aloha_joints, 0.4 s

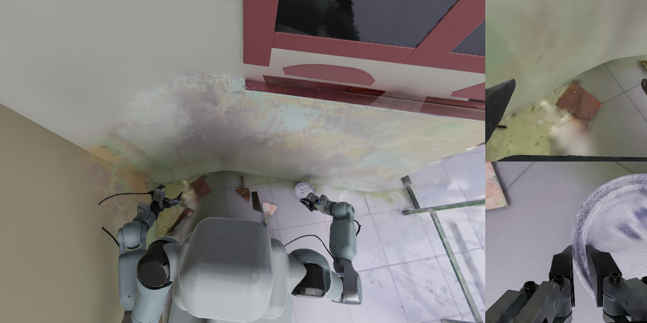R joints -76 53 36 76 -10 -3 -63, 337 -363 83, 29 48 -83, 84 -54 -2, 13. L joints 117 -76 -72 -135 -19 33 38, 287 336 358, 76 -21 -61, -25 -97 2, 101. Camera 71 -17 1433, 34 2 -94, 8 -100 1
[2.050, -1.330, -1.263, -2.358, -0.340, 0.579, 0.667, 1.00, -1.333, 0.922, 0.623, 1.332, -0.170, -0.052, -1.101, 0.13]

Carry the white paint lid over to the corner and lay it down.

[2.050, -1.330, -1.263, -2.358, -0.340, 0.579, 0.667, 1.00, -1.203, 0.977, 0.270, 1.421, -0.148, -0.193, -0.943, 0.00]
